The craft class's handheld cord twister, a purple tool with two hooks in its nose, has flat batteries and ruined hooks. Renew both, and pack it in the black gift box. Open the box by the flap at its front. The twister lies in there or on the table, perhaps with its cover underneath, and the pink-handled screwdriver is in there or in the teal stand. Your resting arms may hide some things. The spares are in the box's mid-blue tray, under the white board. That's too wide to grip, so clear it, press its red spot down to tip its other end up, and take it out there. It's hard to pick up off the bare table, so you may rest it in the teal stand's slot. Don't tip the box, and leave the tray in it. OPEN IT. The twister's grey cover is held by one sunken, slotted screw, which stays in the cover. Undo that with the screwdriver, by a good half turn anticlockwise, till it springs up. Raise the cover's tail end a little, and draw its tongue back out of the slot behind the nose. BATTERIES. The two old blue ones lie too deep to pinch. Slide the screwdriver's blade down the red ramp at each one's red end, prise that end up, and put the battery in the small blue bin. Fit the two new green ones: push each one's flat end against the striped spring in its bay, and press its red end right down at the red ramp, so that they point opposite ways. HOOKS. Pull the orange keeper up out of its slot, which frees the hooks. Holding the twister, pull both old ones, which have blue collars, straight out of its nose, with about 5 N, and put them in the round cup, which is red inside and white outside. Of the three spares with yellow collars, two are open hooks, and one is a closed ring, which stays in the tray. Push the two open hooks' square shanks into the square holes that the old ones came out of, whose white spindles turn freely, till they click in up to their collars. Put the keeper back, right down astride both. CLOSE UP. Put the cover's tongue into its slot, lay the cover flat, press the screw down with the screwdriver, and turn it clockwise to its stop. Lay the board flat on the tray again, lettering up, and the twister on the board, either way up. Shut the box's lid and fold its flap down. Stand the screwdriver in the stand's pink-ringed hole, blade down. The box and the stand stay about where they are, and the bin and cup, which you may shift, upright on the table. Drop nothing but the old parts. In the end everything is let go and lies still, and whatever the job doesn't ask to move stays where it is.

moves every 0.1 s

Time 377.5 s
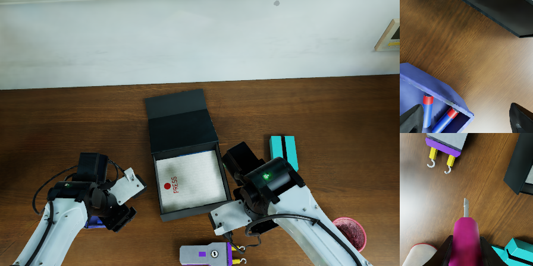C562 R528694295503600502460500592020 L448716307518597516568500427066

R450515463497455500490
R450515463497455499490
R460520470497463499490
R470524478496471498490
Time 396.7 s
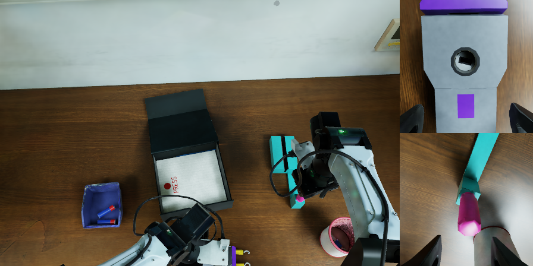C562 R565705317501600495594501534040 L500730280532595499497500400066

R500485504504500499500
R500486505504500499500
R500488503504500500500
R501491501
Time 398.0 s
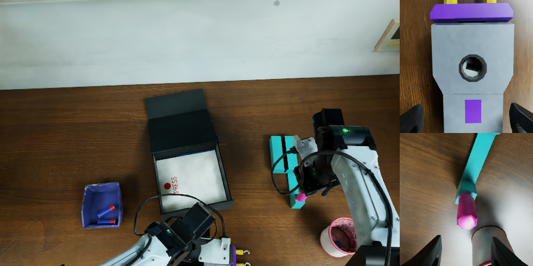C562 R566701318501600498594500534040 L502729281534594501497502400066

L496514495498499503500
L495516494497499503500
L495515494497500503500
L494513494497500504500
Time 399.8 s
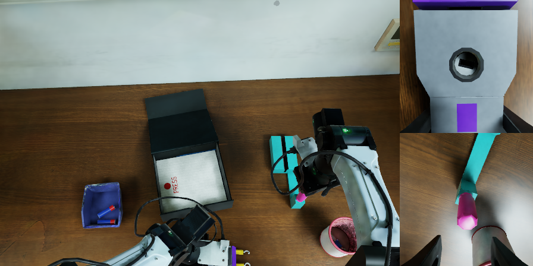C562 R565701318501600498594500534040 L501733280532595499497500400044

L500500500500500500490
L500500500500500500490
L500478500
L500456500
L501439513502493499490
L509428534508486495490
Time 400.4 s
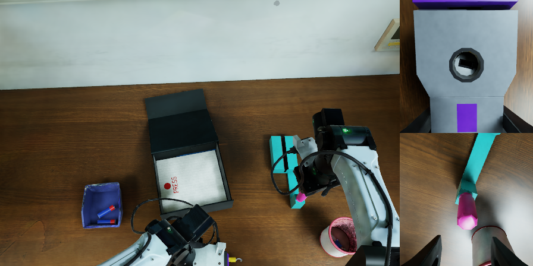C562 R565701318501600498594500534040 L496726276523597491500491400044

L513424554511476492490
L505428560510469494490
L497440564508463496490
L495448566508460497490
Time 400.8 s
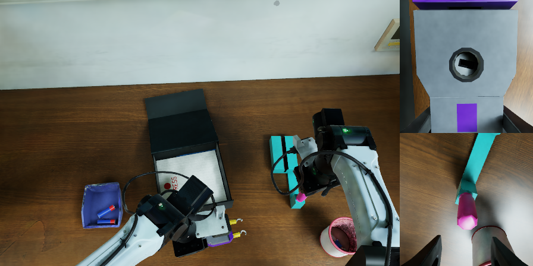C562 R565701318501600498594500534040 L496709291525597504529496404044

L492464569507456497490
L489478569506454498490
L486487569506452498490
L486489572507451497490
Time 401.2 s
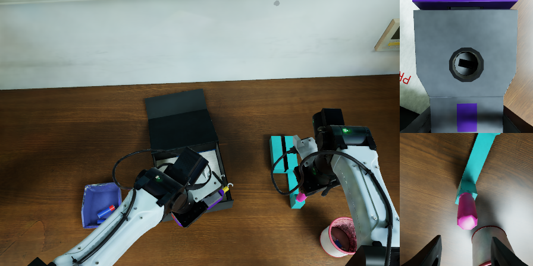C562 R565701318501600498594500534040 L493707309519597515567498426044

L489501562508459496490
L491513550509467496490
L493508531507480498490
L492501516504488500490
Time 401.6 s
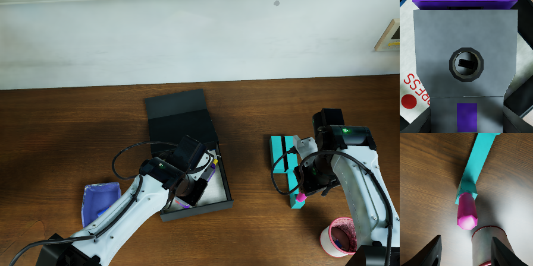C562 R565701318501600498594500534040 L492713321516596524586499448044

L492494510504493500490
L494491510505495500490
L494491510505496500490
L494490511505497500490
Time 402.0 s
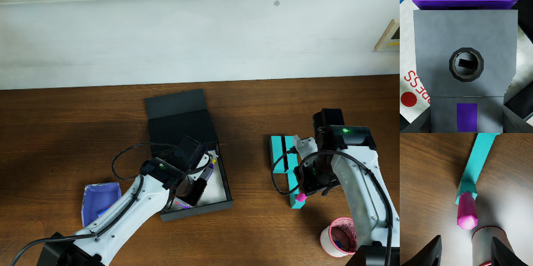C562 R565701318501600498594500534040 L491713321515596524587499451044

L495491509504498500490
L497491507504499500490
L500491505503500499490
L502491503
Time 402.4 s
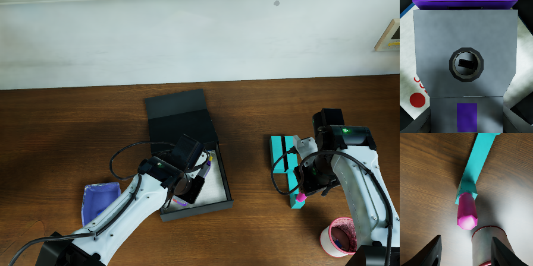C562 R565701318501600498594500534040 L490713323513596526588501453044

L502492502
L502492502
L502492502
L502492502
L502494502
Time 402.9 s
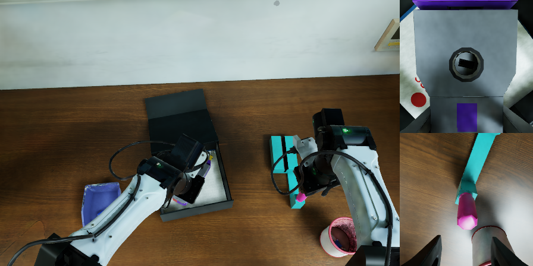C562 R565701318501600498594500534040 L490712323513595527588501453044

L501496502
L501497502
L502498501
L502498501
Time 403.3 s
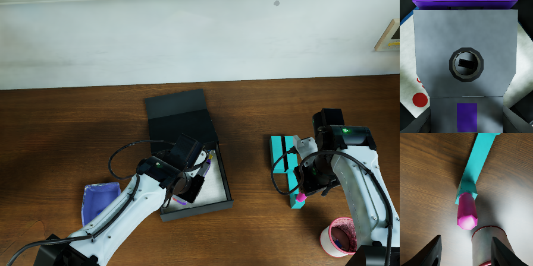C562 R565701318501600498594500534040 L490712323514595528588501453044

L502498500
L501499500
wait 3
L497509501
L493517502500499501490
L492519501
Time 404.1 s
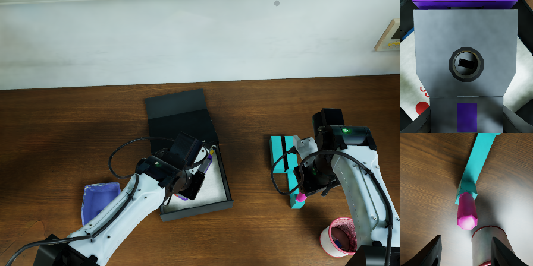C562 R565701318501600498594500534040 L490710326516594532588501453044

L490528494496499503490
L491533490495500503490
L493535489495500503490
L492532489494500503490
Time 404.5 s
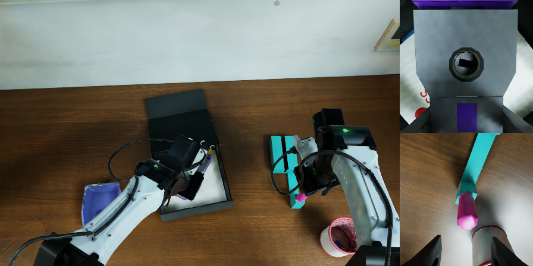C562 R565701318501600498594500534040 L490713327516593533589501454044

L492531489494500504490
L493532490494500504490
L492534489494500504490
L492536488493500504490
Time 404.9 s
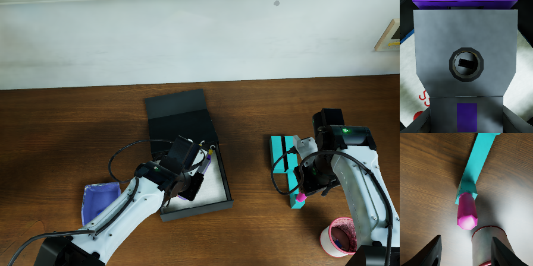C562 R565701318501600498594500534040 L490715327517592534588501453044

L492538488492500504490
L492537488492500504490
L492535488492500504490
L491534487492499505490
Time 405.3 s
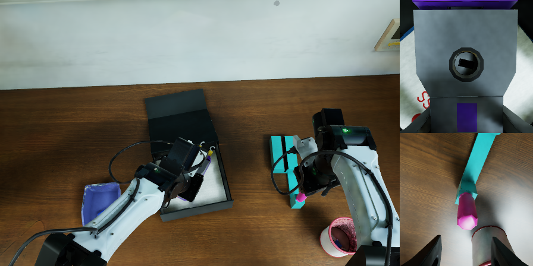C562 R565701318501600498594500534040 L490716327517592535589501453044

L492532488492499505490
L492532488492500505490
L493532488492500504490
L493527488493500504490
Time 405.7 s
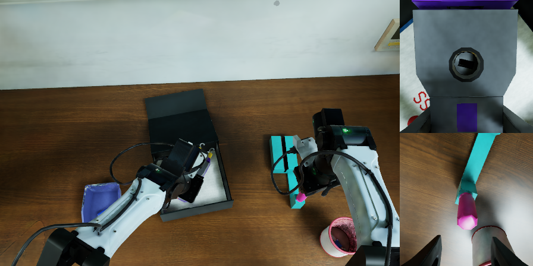C562 R565701318501600498594500534040 L490719327517593534588501453044

L493522489494499503490
L493521489494499504490
L493519489494500504490
L494518490494500503490
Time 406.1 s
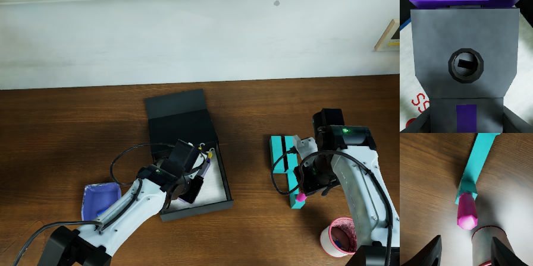C562 R565701318501600498594500534040 L490720327516593534588501453044

L495515491495500503490
L495510491495499502490
L495509492496499502490
L495508492496499502490
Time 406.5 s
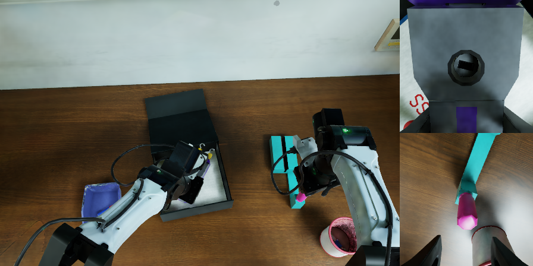C562 R565701318501600498594500534040 L490721327516593533588502453044

L496507493496499502490
L497505495497499501490
L499503499
L502502500
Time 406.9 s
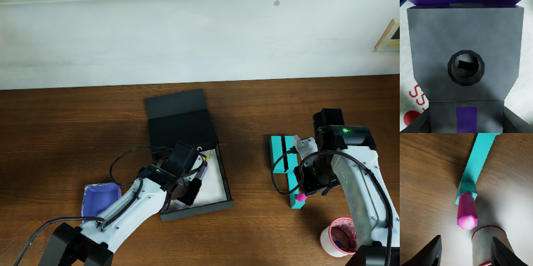C562 R565701318501600498594500534040 L488722325515594530589500455044

L503501501
L503502501
L503502501
L503502501
L503501501
L503502501
L503502501
L503501501
L503501501501502500519
L503502501501502500519
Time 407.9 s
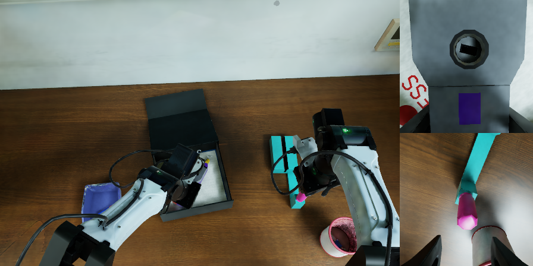C562 R565701318501600498594500534040 L486725322512596525589501455054

L506495506504502499513
L510488511506502497500
L509488511506502497500
L509488511506502497500
L510488511506502497500
L512479515508502495500
L514470520511501494500
L514446519511502494500
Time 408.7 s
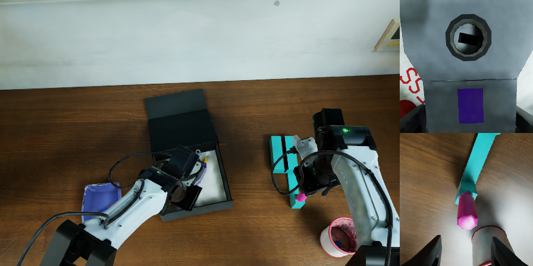C562 R565701318501600498594500534040 L485726321510597523589502455061

L514422518511502494500
L509416527512495488481
L507417540516488480480
L499425552517477472490
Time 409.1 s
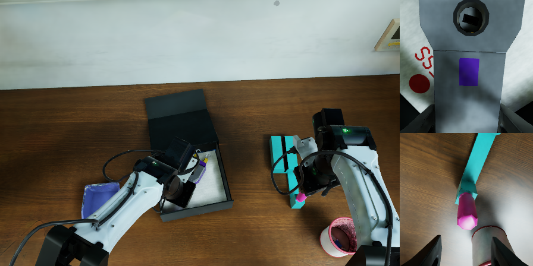C562 R565701318501600498594500534040 L483720319511598515591495459045

L490430560517468467500
L480430572518460465500
L471431577518455465500
L468435574516455465500
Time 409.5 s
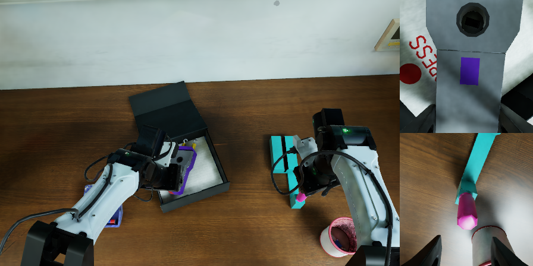C562 R565701318501600498594500534040 L481718326533593516594470484045

L461437581516451466500
L445439594517446469500
L430442608517442473507
L414449621516439478500
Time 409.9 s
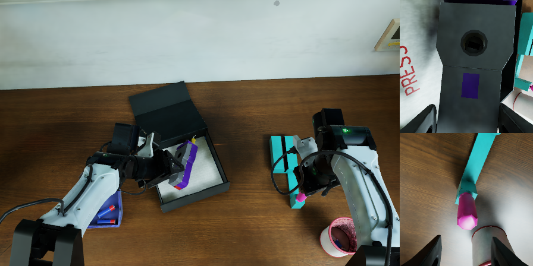C562 R565701318501600498594500534040 L479710338564571529569430519045

L406462618511440480500
L430483583502454474500
L464485562503469467500
L500500500500500500500
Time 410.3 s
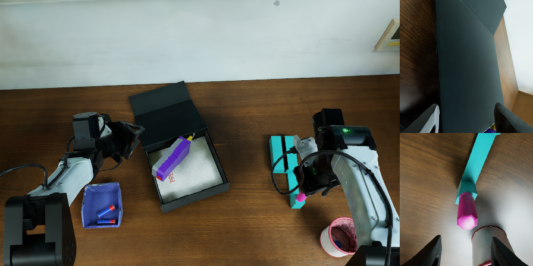C562 R565701318501600498594500534040 L455719362554562557537422550042

L500500500500500500500
L504474513513503503500
L507463524519503504500
L504465521517503504500
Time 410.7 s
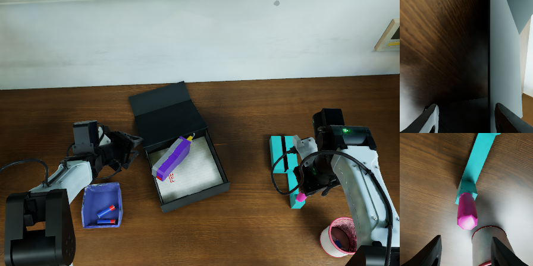C562 R565701318501600498594500534040 L454724358555565553534425556043

L504465520515503504500
L504465520515502504500
L501443513514502504517
L499421506514503504517
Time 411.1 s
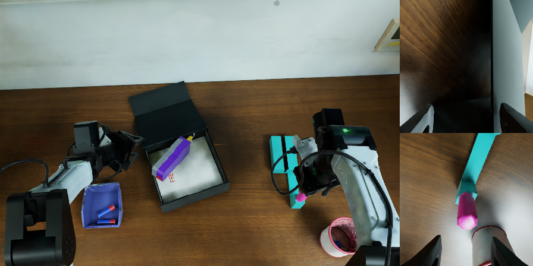C562 R565701318501600498594500534040 L454724356554567551536427558055

L505402504516508510509
L512385510523513516500
L521396518528521526500
L529417517528527532500
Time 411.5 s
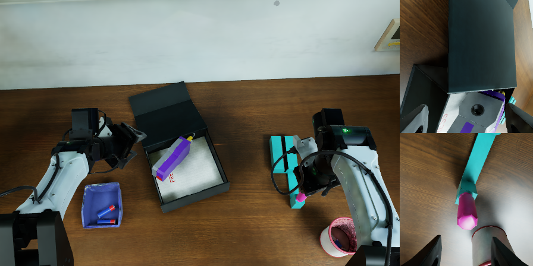C562 R565701318501600498594500534040 L459708352551574543554433551059

L530440515527532535500
L527452515525534536500
L524459517524535536500
L524466518522536535500
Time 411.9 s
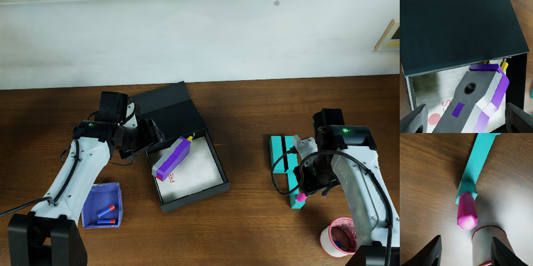C562 R565701318501600498594500534040 L469703349538586532587454520059

L525471516520537534500
L525470517519538533500
L525469518519539531500
L525468518518540530500
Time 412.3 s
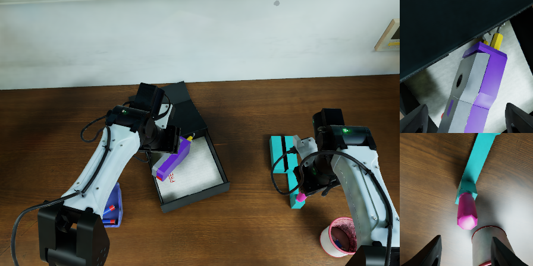C562 R565701318501600498594500534040 L477705347521595522597484480059

L523469518516538527500
L522470518515537524500
L515477520515526516500
L508483521514516508500
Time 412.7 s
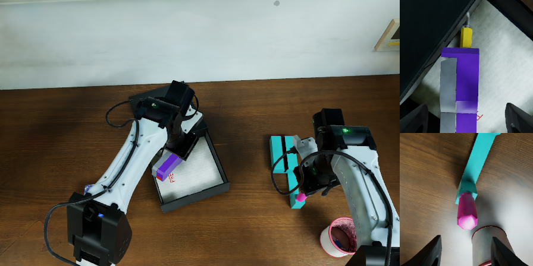C562 R565701318501600498594500534040 L483706347506598518586504449059

L503480520513508502500
L503477517512504500500
L503477514510502499500
L503477512509501498500
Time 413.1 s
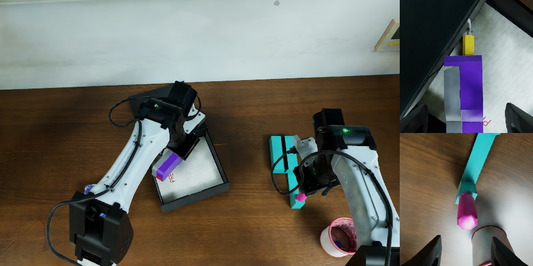C562 R565701318501600498594500534040 L483706349503598521582510444059

L504477512509501498500
L504477512509501497500
L503478510508500498500
L502479507506500498500
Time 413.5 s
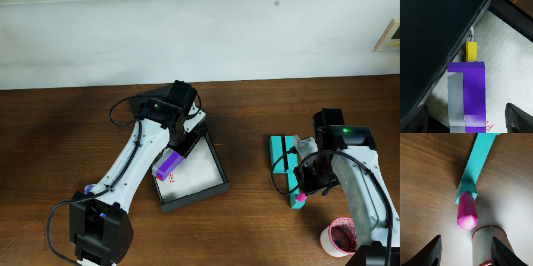C562 R565701318501600498594500534040 L483706351504597524582511443059

L502479506506500498500
L502481505505500498500
L501484503504500498500
L501487502503500498500
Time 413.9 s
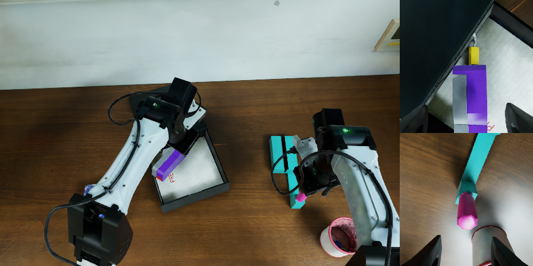C562 R565701318501600498594500534040 L483703352505596527582512444059

L501491501
L501496501
hold
L501502500
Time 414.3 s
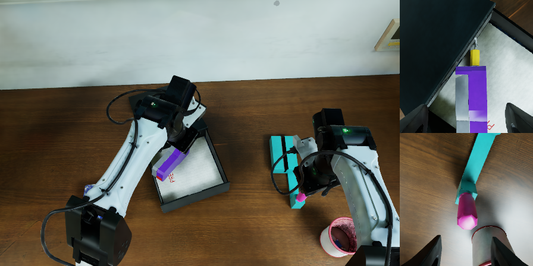C562 R565701318501600498594500534040 L484701353505596529582512444059

L501502499
L501502499
L501502499
L500502500
L500502500
hold
L500502500
hold
L499511498496499499500
L498520496493499498500
L497527494490498498500
L495532494488498498500
L495536493487497498500
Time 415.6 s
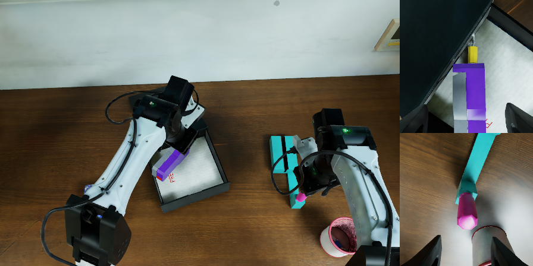C562 R565701318501600498594500534040 L483703352507597525582509444059

L497536495489498498500
L498532496492498499500
L498530495493498499500
L497530494492498500500
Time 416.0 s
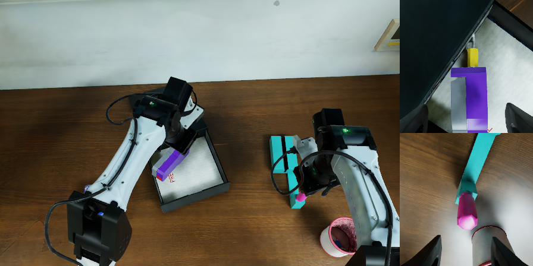C562 R565701318501600498594500534040 L483706352509597524583506444059

L496532492491498500500
L496532493492498501500
L496535493492498501500
L496534492492498501500
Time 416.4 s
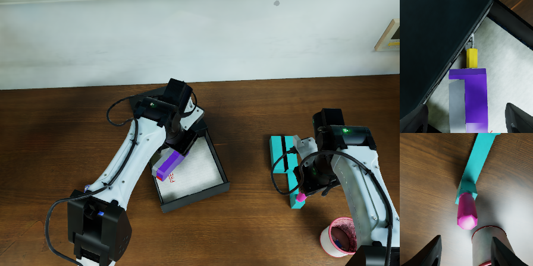C562 R565701318501600498594500534040 L483707352509597523583506444059

L496531492492498501500
L496528492492498501500
L496527492493498501500
L496527492493498501500
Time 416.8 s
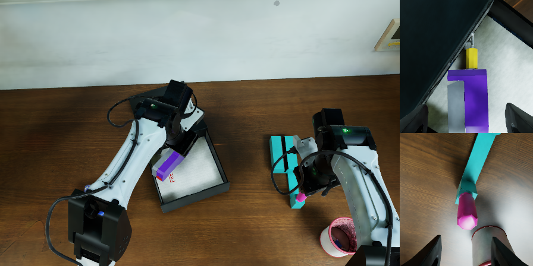C562 R565701318501600498594500534040 L483709352509597523583505444059

L495526492492498501500
L496520494494498500500
L497515496495498500500
L499508497497499500500
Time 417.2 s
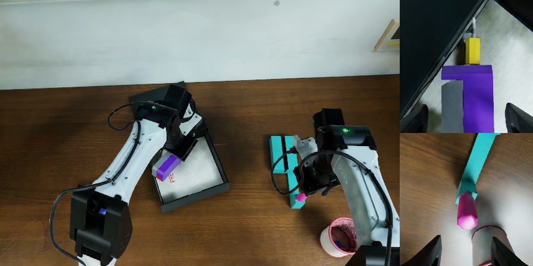C562 R565701318501600498594500534040 L482714351508598518584503445059

L501503499
hold
hold
hold
hold
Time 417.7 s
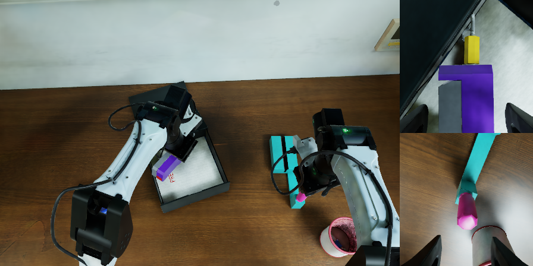C562 R565701318501600498594500534040 L482715350508598517584502445059

hold
L500499501501500500467
L500499501501500500466
L500499500501500500483
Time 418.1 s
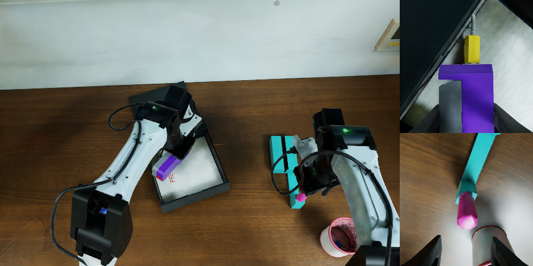C562 R565701318501600498594500534040 L482715350508598517584502445035

L500499500500500500492
L500499500500500500491
L500499500501500500491
L501492498
L502486495
L503482494503500502490
L503479493505500504490
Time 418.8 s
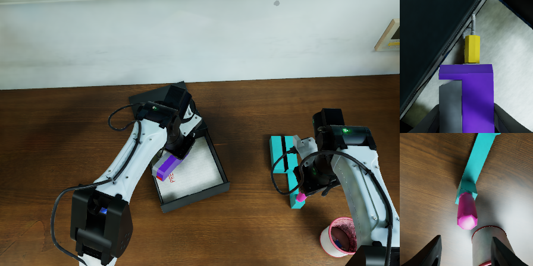C562 R565701318501600498594500534040 L482715350508598517584502446035

L504480492510500509490
L505482490515500513490
L504483491518500515490
L503485492519500516490
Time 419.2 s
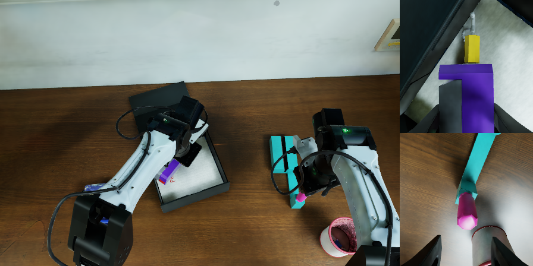C562 R565701318501600498594500534040 L484714348497596529582519446035

L501486492519499517490
L500487493519499518490
L500488493520498518490
L500488493520498518490
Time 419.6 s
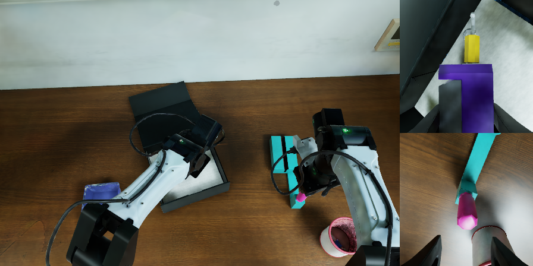C562 R565701318501600498594500534040 L486714346482587545577541451035

L500489494519498517490
L499489494519498517490
L497489496514498513490
L496489496514498513490
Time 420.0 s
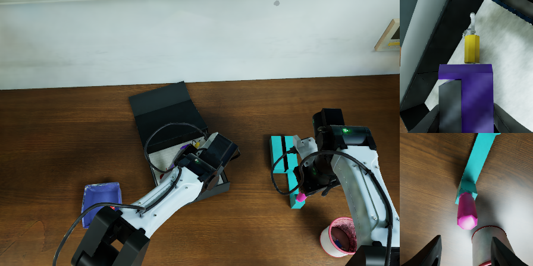C562 R565701318501600498594500534040 L488715344470576558569559459035

L497489496516498514490
L496488496514498513490
L494487497509498509490
L494486500506498506490
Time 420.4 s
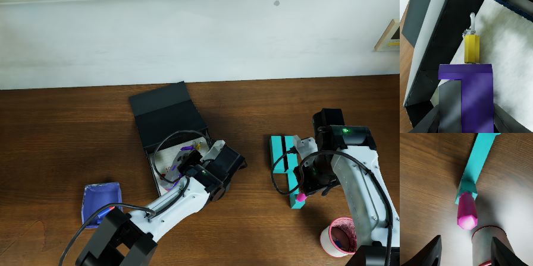C562 R565701318501600498594500534040 L488715343465568564564568464035

L494486502505498505490
L494486502505499504490
L494486502505499504490
L495486502505499504490
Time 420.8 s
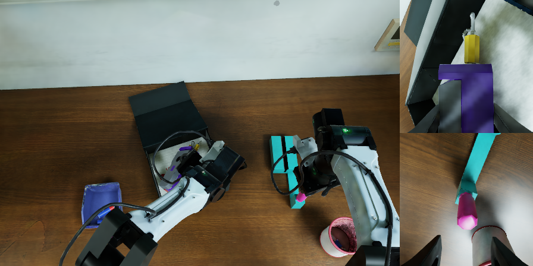C562 R565701318501600498594500534040 L487715343463567565563569465035

L497486502505499503490
L499487502504500501490
L500489502
L501490501
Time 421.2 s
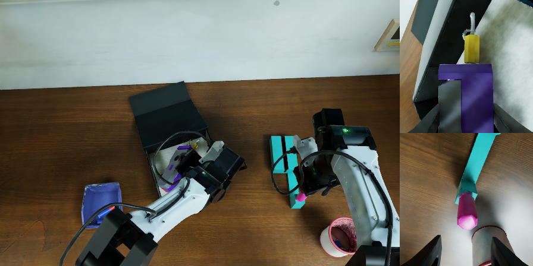C562 R565701318501600498594500534040 L486714343460564566561572467035

L501491501
L501493501
L501497501
hold
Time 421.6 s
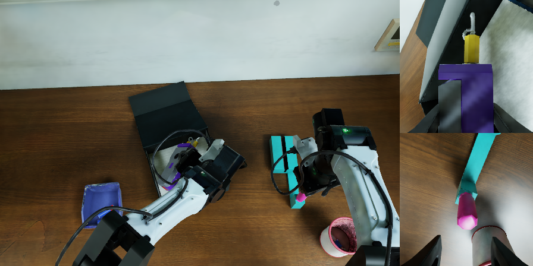C562 R565701318501600498594500534040 L487712343461563567562572468035

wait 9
L501504500
L501507501499499500490
L501510501
L502513501
L502515502499498501490
L502518502
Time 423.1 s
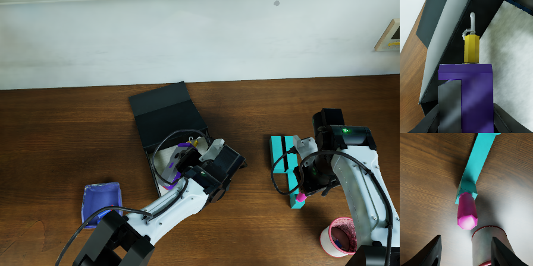C562 R565701318501600498594500534040 L487712344462563567562572468035

L502518502
L502515502
L502512502
L502511502
